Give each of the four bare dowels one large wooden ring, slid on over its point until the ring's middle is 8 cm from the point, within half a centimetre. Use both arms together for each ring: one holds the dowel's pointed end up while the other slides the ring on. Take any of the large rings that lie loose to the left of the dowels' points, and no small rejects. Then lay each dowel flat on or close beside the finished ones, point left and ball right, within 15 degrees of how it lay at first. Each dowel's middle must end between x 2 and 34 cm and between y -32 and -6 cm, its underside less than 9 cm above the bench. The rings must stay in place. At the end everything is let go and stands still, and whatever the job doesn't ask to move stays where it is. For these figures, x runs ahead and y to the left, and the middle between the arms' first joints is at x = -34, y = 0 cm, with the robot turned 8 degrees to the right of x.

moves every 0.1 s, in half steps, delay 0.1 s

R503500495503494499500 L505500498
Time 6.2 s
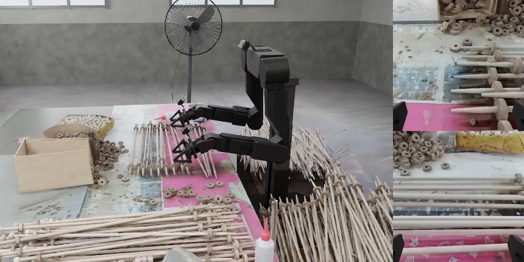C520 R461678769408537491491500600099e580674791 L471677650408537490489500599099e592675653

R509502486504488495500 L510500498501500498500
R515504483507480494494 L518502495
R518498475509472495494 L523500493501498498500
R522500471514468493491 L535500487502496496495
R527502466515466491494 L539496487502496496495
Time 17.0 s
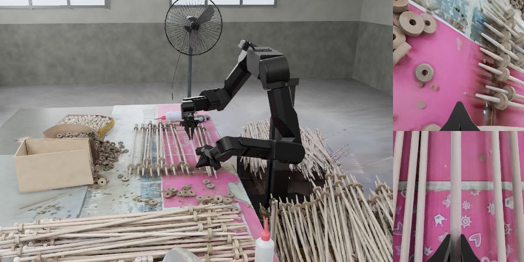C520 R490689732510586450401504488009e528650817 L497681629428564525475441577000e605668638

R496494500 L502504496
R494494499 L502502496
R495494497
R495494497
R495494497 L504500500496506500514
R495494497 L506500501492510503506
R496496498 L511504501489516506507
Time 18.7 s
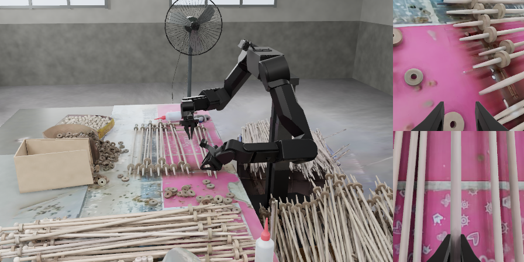C520 R490689732510586450401504487009e528649817 L503681632433561541529471591030e612656621

L519512507481530507507
L519514507482530505510
L515514505480530506508
L511518505481528507509
L506518507485526509506
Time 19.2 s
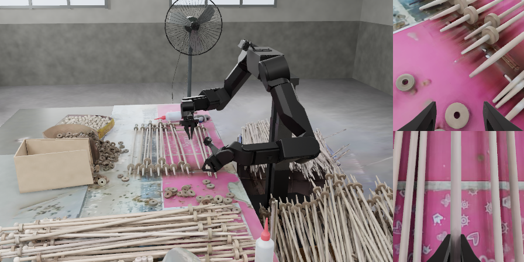C520 R490689732510586450401504487009e528649817 L507684635439564548555490583044e612652615

L499512502489516504500
L492504498495508502500
L491504500496508505500
L491510500497506503500
L492512503497506501500
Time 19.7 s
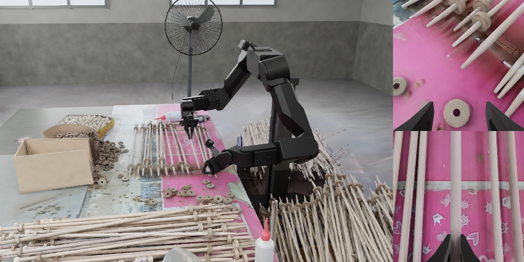C520 R490689732510586450401504487009e528649817 L508688636443565550564498577048e610651614

L491510505497506503500
L491506505
L494500504
L493498506
L495498506
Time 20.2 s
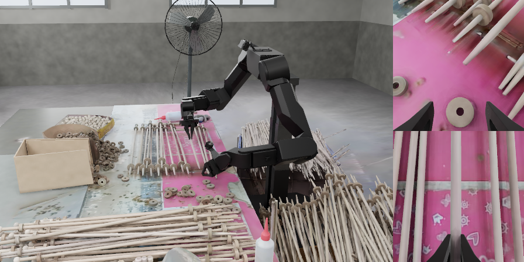C520 R490689732510586450401504487009e528649817 L508690635443566549566500575048e609652614

L495498506
L495498506
L495498506
L496498505
hold
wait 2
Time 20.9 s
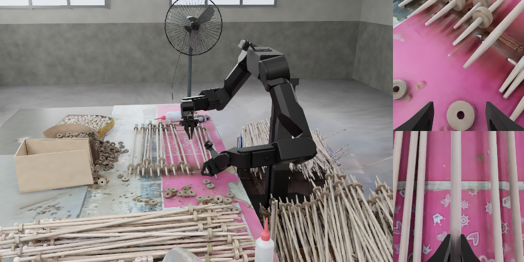C520 R490689732510586450401504487009e528649817 L507690636443565550566501575048e608652614

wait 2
L500506500500504500500
L502512501500506500500
L500512496
L501512494498504499500
L502514496
L501512494499502497500
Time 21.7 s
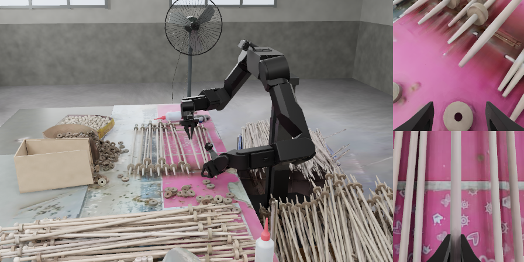C520 R490689732510586450401504487009e528649817 L507692636445565552570501572048e607652613

L503512495501504498500
L500514496500506500500
L500514491
L501512494
L503514495498504499500
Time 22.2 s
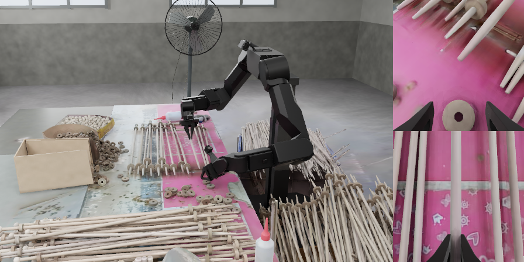C520 R490689732510586450401504487009e528649817 L507695636447565554572500570048e605653613

L502514496
L500514496
L502516496
L501516498
L500514500
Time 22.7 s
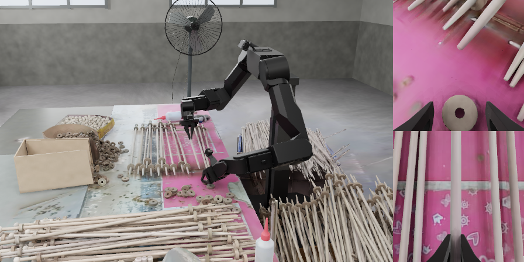C520 R490689732510586450401504487009e528649817 L508699636448566555573501568048e604653613

L501514498
L501512498
L500508500
hold
hold
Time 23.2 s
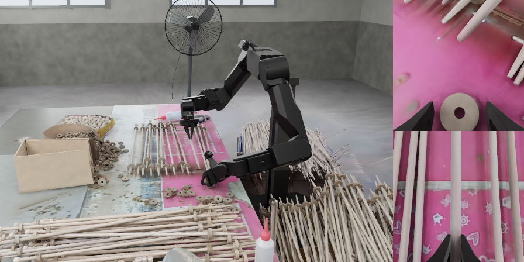C520 R490689732510586450401504487009e528649817 L508701636448566555573501568048e604654614

hold
hold
L501502498500500500460
L501500498500500500460
L500500500500500500466
L500500500500500500468
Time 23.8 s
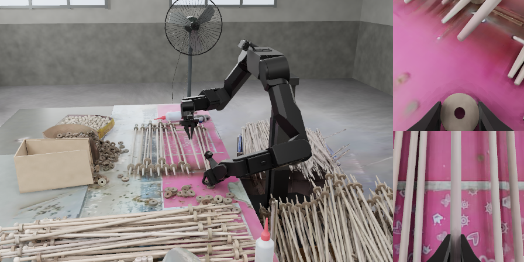C520 R490689732510586450401504487009e528649817 L507701636448565555573501568033e604654614

L500500500500500500468
L500498500500500500468
R500498500 L500484500503498497490
R500494500 L500468500510494493490
R500490500 L494450493514490489490
R500486500 L492440488518488484490
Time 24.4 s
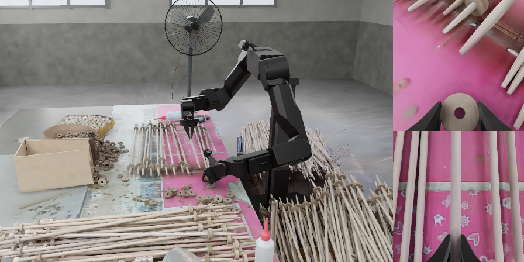C520 R490688732510586450401504487009e528649817 L507697637448562559570491571033e603653613

R496484500 L480450476516490483490
R491482500502502501492e482476511 L470462475519488482490
R482482501501504503492e479474512 L457470474524486482490
R479482502501504503492 L460482466523484480490
R478486496499506502492 L460484462522482477490
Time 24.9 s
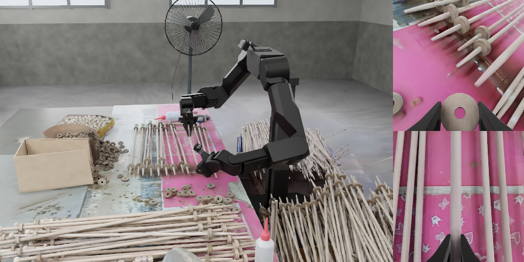C520 R488684731508586450401503489009e524646818 L499686635449554567557463574033e597648607

R475488493497506501492 L459482465523484480490
R465486490499508502492 L458482467523484480490
R460488486497508501492e474486490 L459484465523482480490
R458490485497508501492e473484487 L461486465523482480490
R460496495503508499492 L460486466523482480490
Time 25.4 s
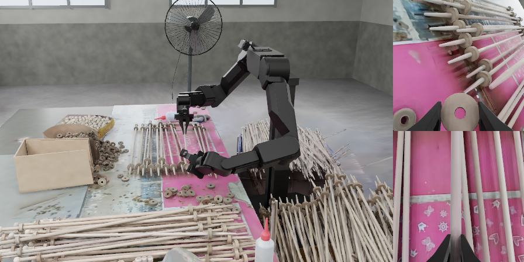C520 R481679728503585447400500494009e521644817 L488681629447546572536435567033e588647604

R462498491501508498492 L459486470524482480490
R463498485498508499492 L459486474526482481490
R460496486498508499492 L458492476527482479490
R459498490500508500492 L459496483529484480490
R456496491500508500492 L458498485530482483490
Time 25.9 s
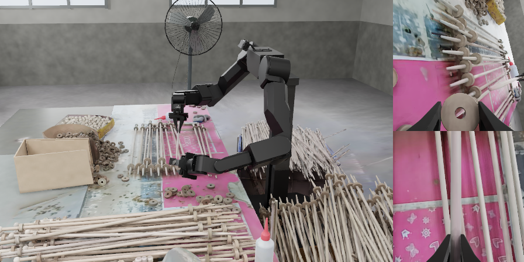C520 R473677725501584446400500498009e516642813 L477677623443538573511416553033e579647604

R457496489500510500492 L459500483529482480490
R459498490498510499492 L460498482529482480490
R460498490498508499492 L456494480530482483490
R462498496500508500492 L458494481530482483490
R465496495500508500492 L458498481531480481490e466496502
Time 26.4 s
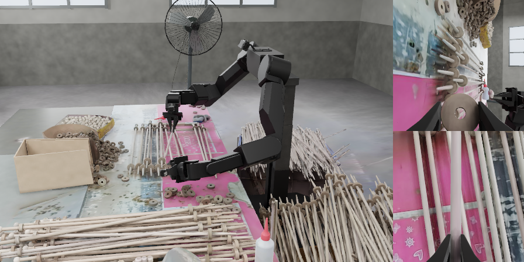C520 R465675722498584445400499503009e512641809 L467677619438529573488405528033e571648607

R469498495500506500492 L462494478527480484490e471494502
R473500496 L468498479518486484490
R478502499 L480498486515490491490
R484502501 L491498505508496497490
R488504501 L500502513
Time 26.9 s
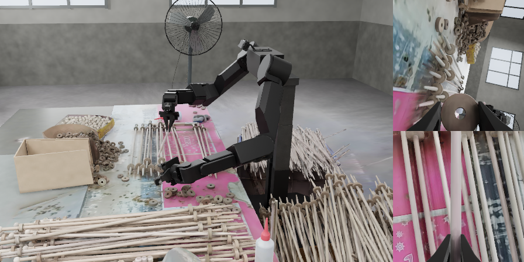C520 R461674721496584445400499506009e509639807 L459676616433524570474404508033e564648608

R489502499500504500492 L503500517
R489502499 L503496521
R489502499 L507498523
R489502499 L509498524e513518515
R487502500 L508498521e513518515
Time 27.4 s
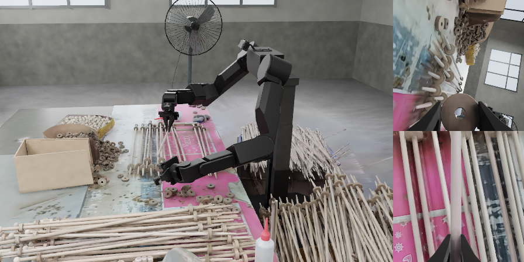C520 R460674720496584445400499506009e509639806 L459677618432524569473404507033e564649609

R488502501 L504494515
R490502502 L506494505
R490502502 L507494499
R491502500 L507496499
R493502501 L507496499
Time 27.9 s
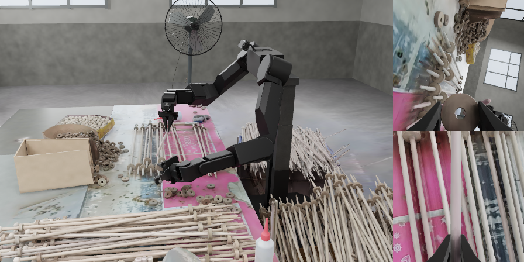C520 R460674720496584445400499506009e509639806 L459677621432523570473404506033e565651610

L507496499
L504498500
L503496499
hold
hold
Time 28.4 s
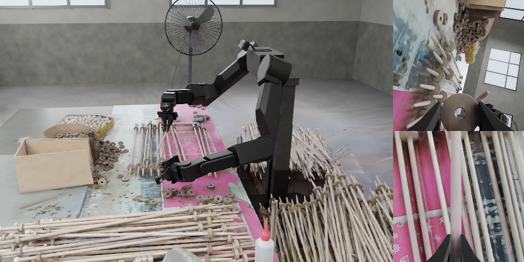C520 R459674721495584445400499507009e509639806 L459676621432523570474404506033e565651610

hold
hold
L479484502
L458466505497498501490
L445452505
L448452511
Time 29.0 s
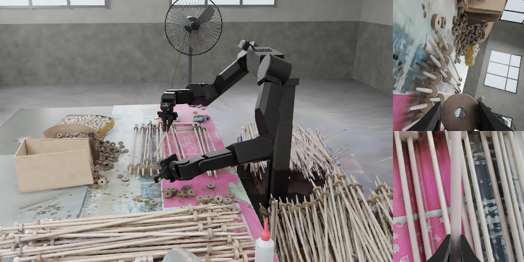C520 R459674721495584445400499507009e509639806 L456673620431523569473404506033e564650610

L471482520
L488502525
L495508531
L498504532
L501508531
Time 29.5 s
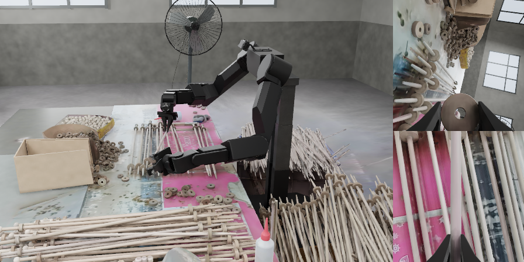C520 R459674721495584445400499507009e509639806 L451668622430522568475403506033e559649611

L501510531
L499508526
L499506522
L498506514
L499508513
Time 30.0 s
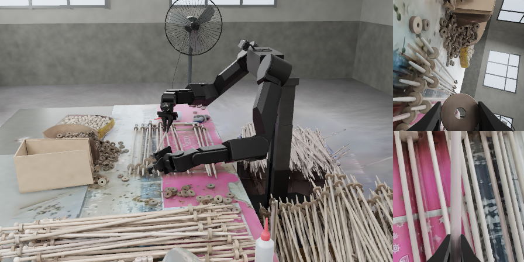C520 R459674721495584445400499507009e509639806 L451668625431522569475403506033e560650611

L499508513
L499508513
L499506511
L499504506
hold
hold
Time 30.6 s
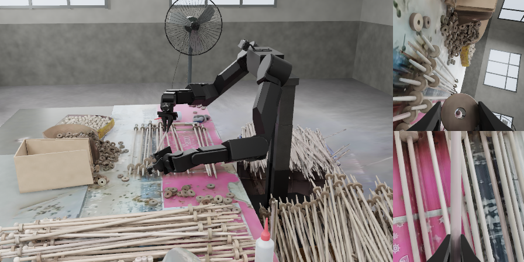C520 R459674721495584445400499507009e509639806 L451669626432523569475404507033e560650612

hold
L501502507
L501502512
L503502517
L503502517
L503502517
L504500515
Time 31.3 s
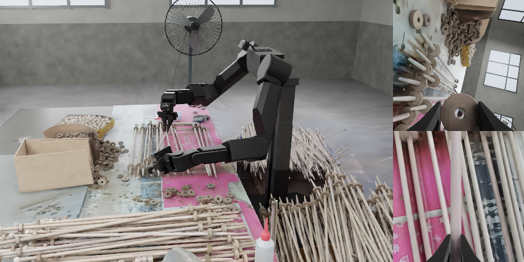C520 R459674721495584445400499507009e509639806 L451670629431523569474404507033e560651613

L503500517
L503500517
L503500517
L503500517
L503500517
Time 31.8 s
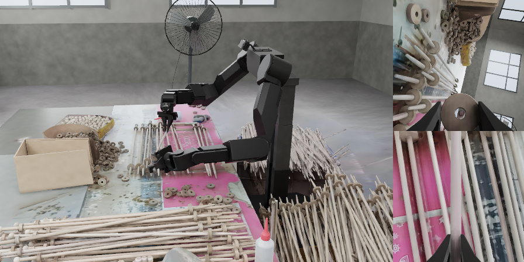C520 R459674721495584445400499507009e509639806 L451670632431523569474404507033e561652614

L501498516
L503500517
L503498517
L504500515
L503500517
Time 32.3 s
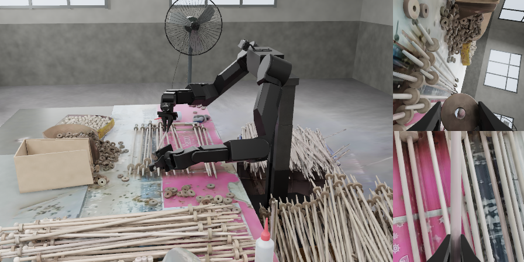C520 R459674721495584445400499507009e509639806 L452670635431523569474404507033e562654615

L503500517
L503500517
L503500517
L503498517
L503498517
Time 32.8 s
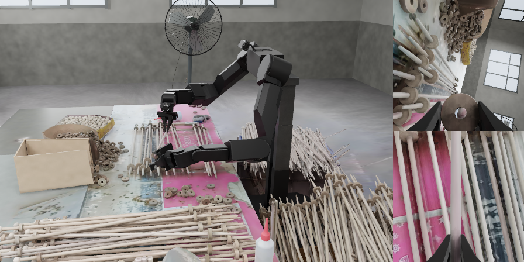C520 R459674721495584445400499507009e509639806 L452671638431523569474404507033e562655616

L503500517
L503500517
L504500515
L503500517
L503500517
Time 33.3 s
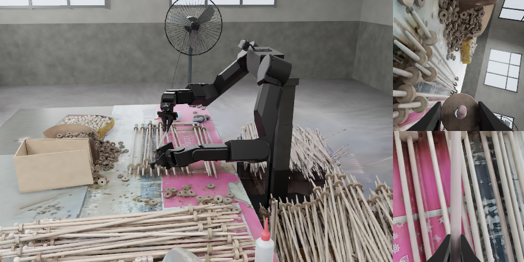C520 R459674721495584445400499507009e509639806 L452671642431523569474404507033e562656617

L503500517
L503500517
L503500517
L505500518
L504500524
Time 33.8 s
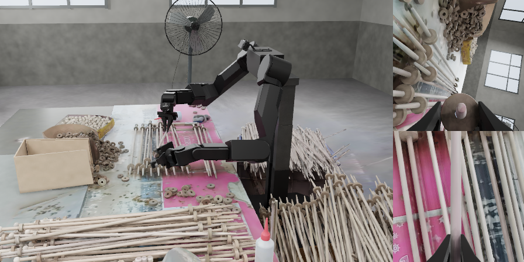C520 R459674721495584446400499507009e509639806 L452671644431523568474404507033e563657618

L503500521
L504500515
L504500515
L503500517
L503500517
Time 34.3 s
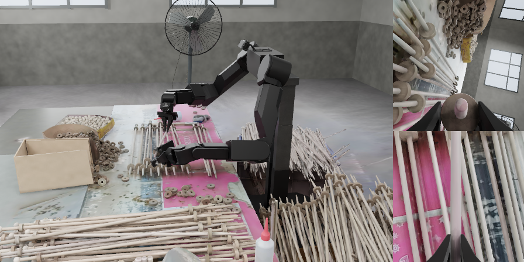C520 R459674721495584445400499507009e509639806 L452671648431523569474404507033e563658620

L504500515
L505500513
L504498511
L503500508
L501500503
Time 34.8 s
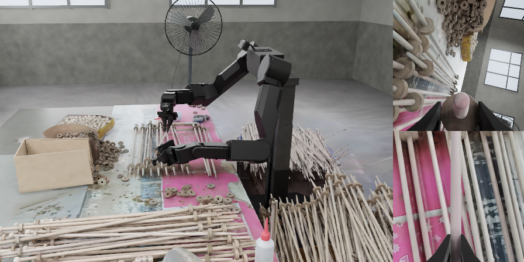C520 R459674721495584445400499507009e509639806 L453671651431523569474404507033e563659621

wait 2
L502500501498500499538
L502500501498500499538
L502498501500502500533
L501498498500500500512
hold
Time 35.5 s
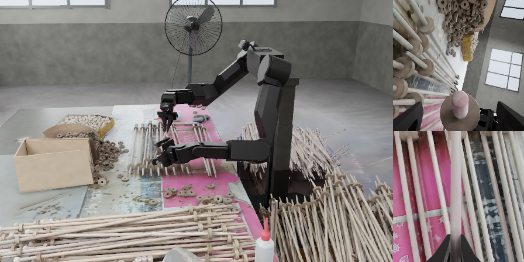C520 R459674721495584445400499507009e509639806 L453671651432524569474404507069e564659621

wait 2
L519496498
L535490496
L552486493
L553476480
R496502498 L534476469485498504500
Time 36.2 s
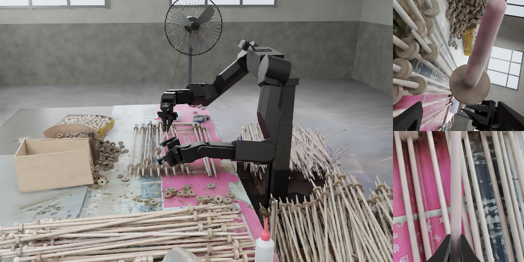C520 R459674721495584445400499507009e509639806 L460671654433524570473404507069e569660620

R494502499499500502492 L515484467476498504500
R487504500500500504492 L505488465467496505495
R481508502502500505492 L507492466462496502495
R475508502502498505492 L513496471460500501493
R472508498500498504492 L514496469460500501500
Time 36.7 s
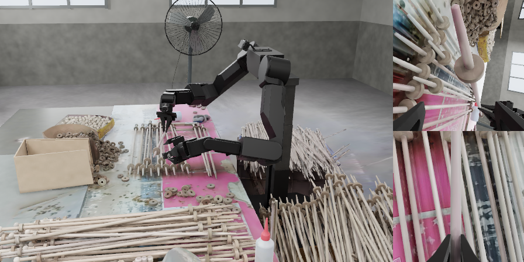C520 R456675720493583445400495506009e508639805 L464670647430539560474408529064e575656614

R467512500501498507492 L512496468462498500495
R467516500503498508492 L512496470462500502500
R462516500503498508492 L513496473460500501494
R459514499502496510492 L514498469461498499500e506476477
R458516500503496508492 L513494473463500503495e506478478
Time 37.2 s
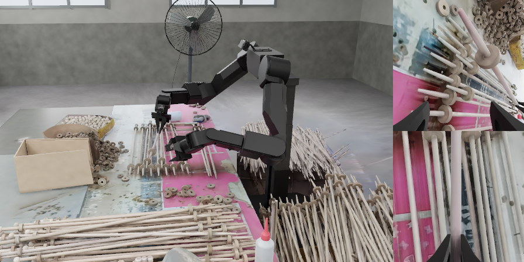C520 R448676719487582444401485502009e504636801 L467671639429557541472423558055e576649607

R460520501503496508492 L511494476466500502500
R458522500505496509492 L511498476470500499500
R461522499505496509492 L507494481478500501500
R461520499502496510492 L501492487488500501500
R460520501504496511492 L499490493
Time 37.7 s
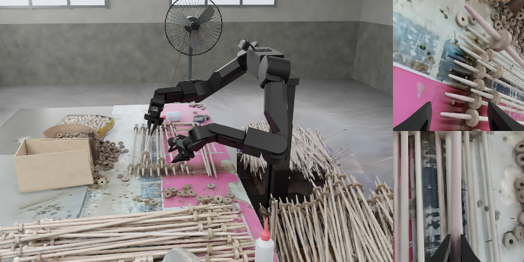C520 R437678717480580443404474497009e498631796 L469672635429565527472439574052e577646603

R461526504505496509492 L496490489
R462526502503496508492 L496490489
R470534504506498505492 L496492489
R477540507505500503492 L497492488
R489532506 L497492492
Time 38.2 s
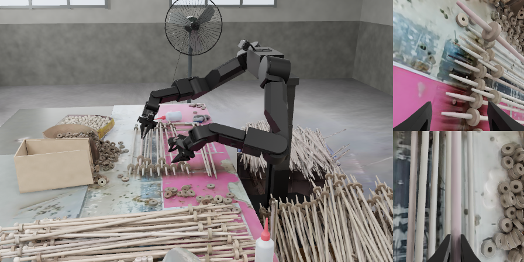C520 R427682715475578443407465492009e494625790 L470671635429565526472440575052e577645603

R495530511 L496494494
R496528509 L496494498
R498528508 L496496498
R502524505
R502524505
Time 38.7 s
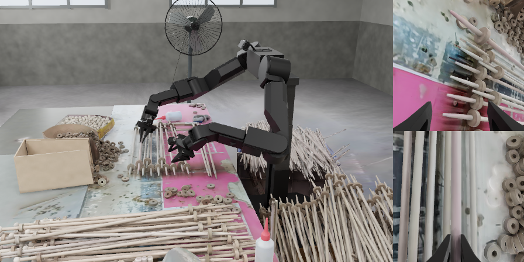C520 R426687716475578443407465492009e493624787 L469671634429565526472440575052e577645602

R501526507
R504522506
R503522508
R504524506
R504522506
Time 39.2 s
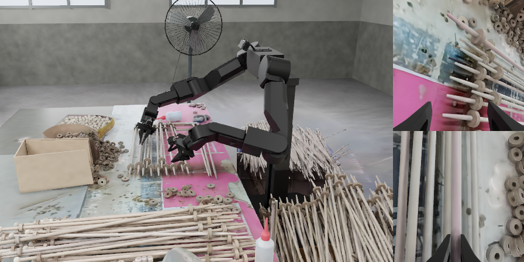C520 R426690716475578443407464492009e493624786 L469670634429565526472440575052e577645602

R506516507
R506514507
R506514507
R506514507
R506514507
R504512506
R504512506
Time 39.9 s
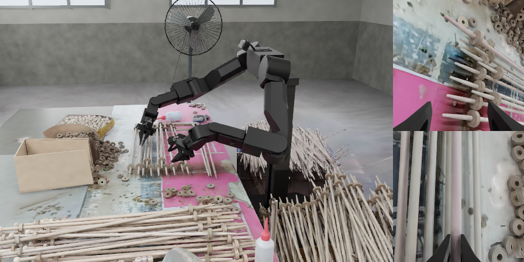C520 R426691716475579443407465492009e492624785 L469670634429565526472440575052e577645602

R503510503
R504506502
R504506500
R504504500
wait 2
R503500499499500502514
R501500498499500502510
R503502497500498500508
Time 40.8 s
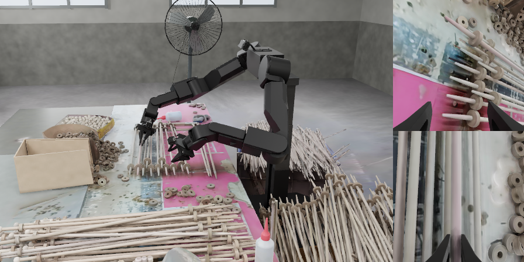C520 R425691716475579444407464492014e492624785 L469670634429565526472440575052e577645602

R504504500
R501504503
R501504503
R507490494 L507502499496500500500
R514478489 L514504498493500501500
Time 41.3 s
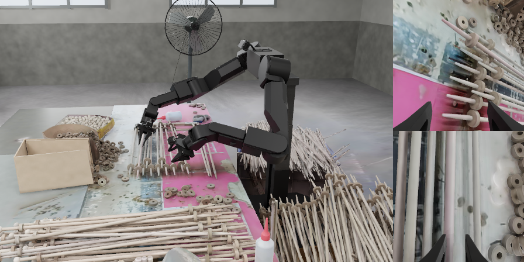C520 R426691716474580445407464491017e493625786 L469671634429565525472440575052e577644602

R532458478 L529508498489500499500
R549452481495500496500 L544514500487500499500
R542470486495498496500 L535514505492502498500
R547486498495498496500 L537512506492502498500
R563496511499500493500 L541510501487500500500
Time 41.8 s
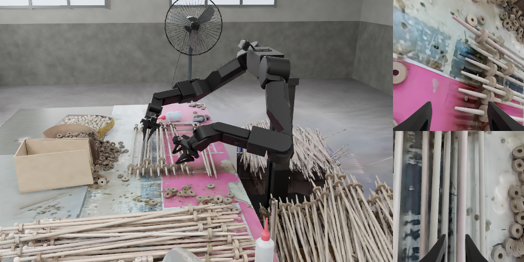C520 R433683713476581446406466491017e496629791 L474672632428567519471447580052e581643600

R575506519498498490500 L552516502486502498500
R576506517498498490500 L551516504486502498500
R573496514497498492500 L551514504485502500500
R573496514497498492500 L552516506486502498500
R573500518500500491500 L553518505486502498500
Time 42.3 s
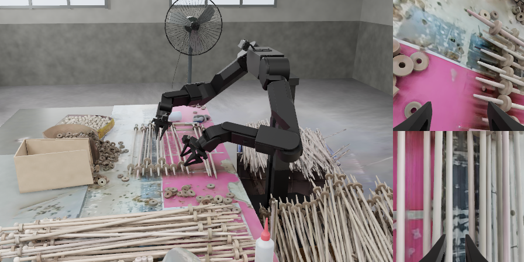C520 R450684717483583447404474490017e504637801 L484674630427568508470459586052e588640598

R576500517500500491500 L552514506485502500500
R574498517499498493500 L554514503486500498500
R574500517498498490506 L554514507486502498500
R575500519498500490506e547528531 L553514505485502500500
R572500520500500491500e546526530 L554516507486502498500e537494502
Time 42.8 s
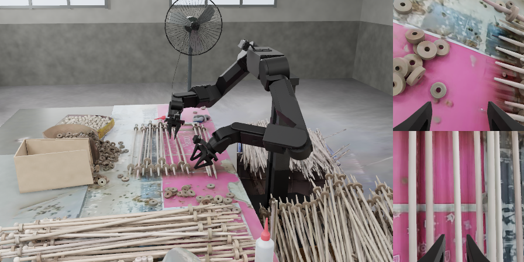C520 R468684721490585448402482490021e514642809 L495677628427568496469472591052e596637597

R576500517498498490500 L554516503486502498500e536496503
R573498518500498491500 L553516509488500497500
R573498518500500491500 L552514502486500498500
R578502518501498489500 L547516508487502499500
R581500520501498489500 L547520502486500498500
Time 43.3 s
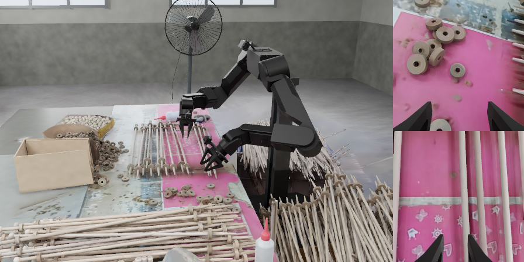C520 R485684726497586449401491490022e523646816 L505680626427567485468487594052e602635597

R575500519500498491500 L545522508488502497500
R550500510499498493500 L532514508495502496500
R534512513 L519518507497500497500
R529520518500500496500 L508518502494500499500
R533528524503500495500 L510526502494500499500
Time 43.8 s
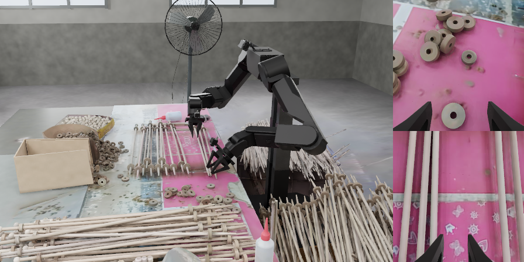C520 R497685729502586449401496489022e530648821 L511683626427566479469495595052e605634597

R526522521 L510530498495498497500
R516512512500500496500 L510526498
R510514511 L505522503
R502514510 L501518503500498500500
R502520514 L501520503
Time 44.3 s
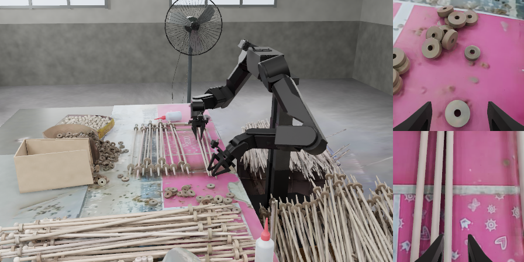C520 R501689731504586449401498488022e533648824 L512686625428565477469500595052e605634597

R498526519 L501520503498496499500
R498526519 L501520503
R498524519 L499520506
R499520517 L501518503
R500516515 L501514503
